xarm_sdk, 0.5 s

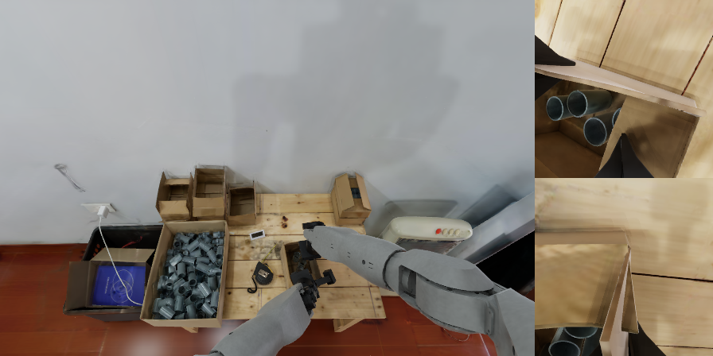R 536 -120 70, 2 -5 -100, 14 -99 5, 4. L 448 -90 76, 53 -19 -83, -81 -39 -43, 0. Base. Camera 159 60 1084, 60 -1 -80, 0 -100 1
right.set_servo_cartesian([535.7, -120.3, 69.6, 177.2, -0.9, 7.8])
right.set_gripper_position(33)
left.set_servo_cartesian([448.0, -89.8, 75.7, -152.3, -21.3, -74.9])
left.set_gripper_position(0)
base.move(0.0, 0.0, 0.0)

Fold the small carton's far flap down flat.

right.set_servo_cartesian([524.3, -119.7, 65.2, 177.4, -0.2, 8.2])
right.set_gripper_position(187)
left.set_servo_cartesian([447.1, -91.2, 72.4, -153.5, -21.3, -74.2])
